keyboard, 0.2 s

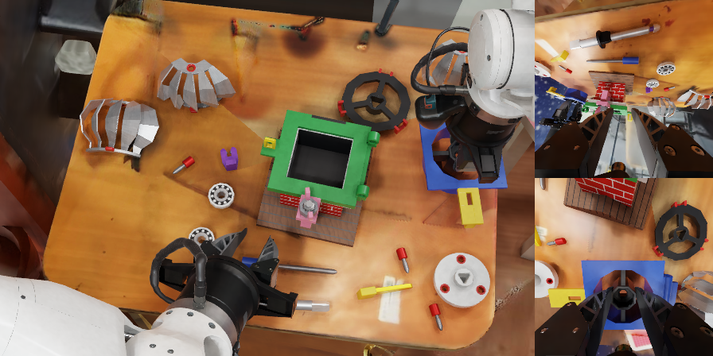R 248 863 400, -4 100 2, -4 -2 100, 34. L -14 807 266, 28 59 75, -95 10 28, 30. Camera 924, 0 92 39, 100 0 0

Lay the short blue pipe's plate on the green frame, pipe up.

R> a2 r6 s3 i1 j1 x34 L> d1 r1 s1 k1 l1 z11
